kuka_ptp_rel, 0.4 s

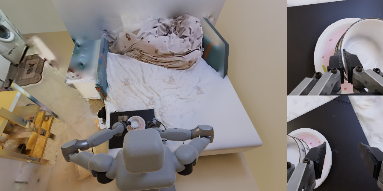R joints -17 44 -59 125 103 20 76, 407 -93 179, 58 4 -81, -30 -92 -26, 50. L joints 19 -37 50 -111 -100 18 -44, 457 119 129, 48 -24 -85, -17 -97 18, 4. Camera -83 -5 1455, 54 -3 -84, -9 -100 -2

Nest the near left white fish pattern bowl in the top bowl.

R: GRIP(50.6)
L: PTP_REL {A1 0.03, A2 0.02, A3 -0.07, A4 0.04, A5 0.18, A6 0.04, A7 0.16}
L: GRIP(18.9)
